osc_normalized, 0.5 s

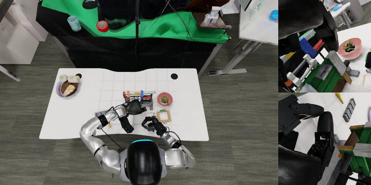R 211 -20 107, -8 99 -13, 100 7 -4, 0, tips -7 85 123, 3 94 122, -44 50 62. L 290 15 181, 25 0 -97, 4 100 1, 86, tips -20 -34 125, -23 -136 125, -52 -47 58. Camera 1 3 1077, 42 -2 -91, -8 -100 -2

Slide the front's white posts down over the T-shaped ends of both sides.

[0.000, 0.000, 0.000, 0.000, 0.000, 0.000, 1.00, 0.000, 0.000, 0.000, 0.000, 0.000, 0.000, 0.000, 0.000, 0.000, 0.001, -0.001, -0.020, 0.000, 0.000, 0.000, -0.43, 0.000, 0.000, 0.000, 0.000, 0.000, 0.000, 0.000, 0.000, 0.000]
